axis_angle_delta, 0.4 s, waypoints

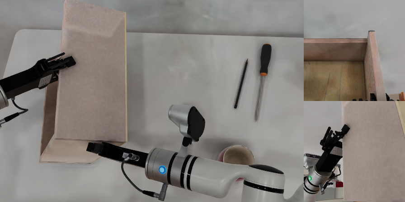R 276 181 280, 26 92 -29, -1 -30 -95, 0. L 438 235 330, 59 -70 -41, 2 -50 87, 16. Camera 162 7 861, 34 9 -94, 2 -100 -9

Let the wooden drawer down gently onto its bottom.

right position: 0.2 0.3 -1.1; rotation: 0.58 -0.81 -0.07 0.8
left position: 0.3 -0.2 0.0; rotation: -0.40 -0.24 -0.88 1.3; gripper: 0.0
